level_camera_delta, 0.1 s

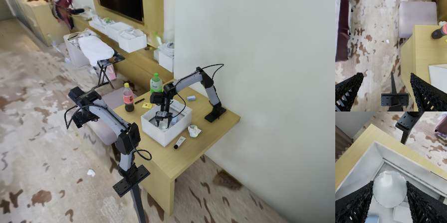R -30 916 865, -10 82 -56, -98 3 21, 63. L -423 730 725, -33 88 35, 75 2 66, 94. Camera 1040, 0 67 74, 100 0 0

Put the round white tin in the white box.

R495534496499501502495 L500500500
